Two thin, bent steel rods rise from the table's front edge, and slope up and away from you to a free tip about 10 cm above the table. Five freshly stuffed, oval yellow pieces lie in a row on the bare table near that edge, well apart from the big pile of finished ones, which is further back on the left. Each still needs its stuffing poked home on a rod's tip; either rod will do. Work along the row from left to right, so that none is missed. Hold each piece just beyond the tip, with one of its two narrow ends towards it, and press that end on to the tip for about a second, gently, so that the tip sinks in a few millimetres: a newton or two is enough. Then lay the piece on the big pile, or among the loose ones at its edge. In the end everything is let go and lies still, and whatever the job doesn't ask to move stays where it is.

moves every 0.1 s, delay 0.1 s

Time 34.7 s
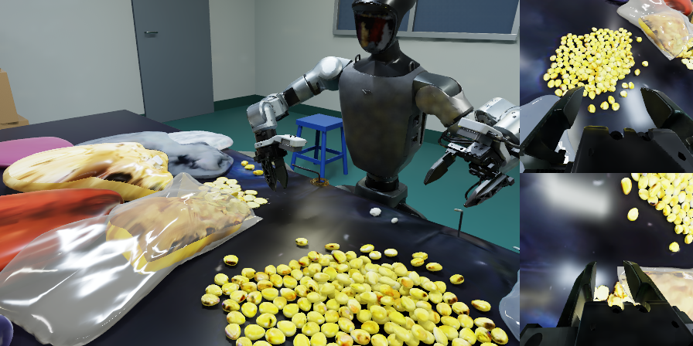C523 R508591450529588462445482418040e505555513 L578570397424558470460495592082e623568438

R483493537503488505500e494478529
R485495537502487505500e496476528
R487497538503488504500
R491500537503487503505
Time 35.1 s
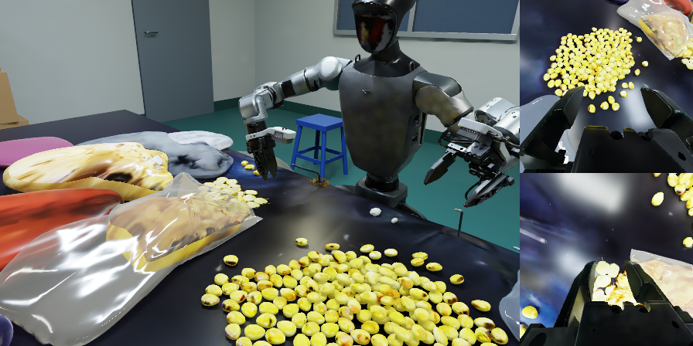C523 R504591464529592472461484409040e503548523 L578570397424558470460495592082e623568438

R488500538504488504505
R486498538503489505500
R487499538503488505500e504477519
R487500539503488505500e504476517
